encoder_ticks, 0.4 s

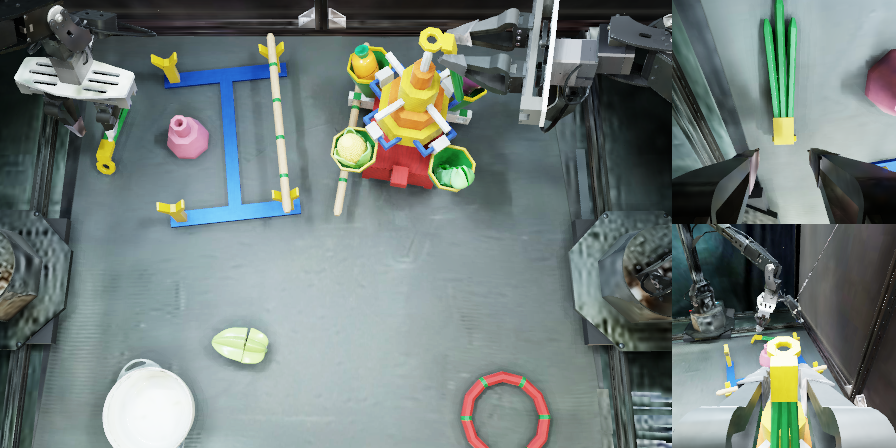R joints -60 -26 45 89 46 78, 215 -151 300, 18 95 -26, 98 -19 -1, 19. L joints 61 0 34 -5 70 -19, 210 330 76, -25 3 -97, -14 -99 0, 37. Camera -151 -21 908, 26 0 -97, 0 -100 0
1364,1752,2561,3061,2577,2933,19,2743,2048,2430,1989,2840,1829,37

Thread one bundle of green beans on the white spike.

1365,1752,2561,3061,2577,2933,0,2749,2061,2430,1986,2838,1824,36
